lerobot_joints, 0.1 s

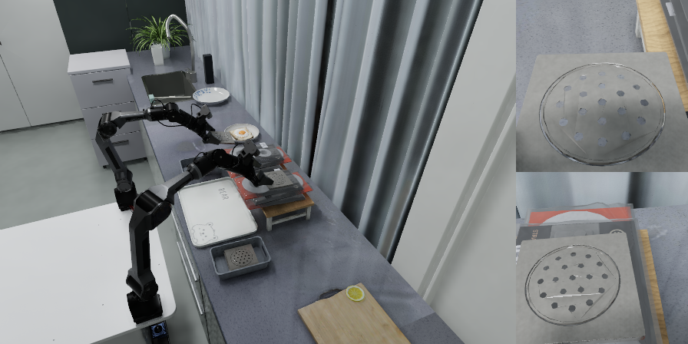R joints 26 103 -103 -31 45 42, 487 -138 238, 84 0 -54, -1 -100 -1, 103. L joints -7 82 -77 7 41 -10, 417 255 201, 75 -2 -66, -6 -100 -4, 100. Camera 84 -1063 977, 31 75 -59, 92 -38 0
{"right_j1.pos": 26.3, "right_j2.pos": 103.1, "right_j3.pos": -102.9, "right_j4.pos": -30.8, "right_j5.pos": 44.9, "right_j6.pos": 42.2, "right_grip.pos": 99, "left_j1.pos": -7.1, "left_j2.pos": 82.1, "left_j3.pos": -77.1, "left_j4.pos": 6.9, "left_j5.pos": 41.0, "left_j6.pos": -9.7, "left_grip.pos": 96}

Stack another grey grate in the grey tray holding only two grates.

{"right_j1.pos": 26.5, "right_j2.pos": 101.9, "right_j3.pos": -103.4, "right_j4.pos": -33.1, "right_j5.pos": 45.0, "right_j6.pos": 43.3, "right_grip.pos": 100, "left_j1.pos": -3.6, "left_j2.pos": 79.7, "left_j3.pos": -69.1, "left_j4.pos": 0.7, "left_j5.pos": 38.2, "left_j6.pos": -3.4, "left_grip.pos": 82}
